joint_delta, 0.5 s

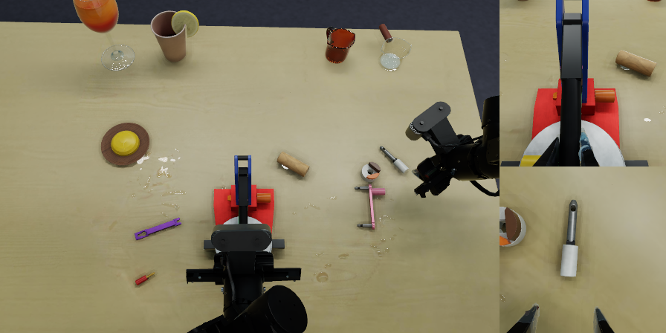R joints -10 118 94 -46 -18 -43, 472 -337 62, 35 25 -90, 58 -81 0, 35. L joints -60 105 60 1 -51 -37, 336 -3 94, 90 0 -44, 0 -100 0, 14. Camera 158 -11 746, 42 0 -91, -1 -100 0

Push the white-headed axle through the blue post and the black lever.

R512532489546503510499 L500502501500500500486
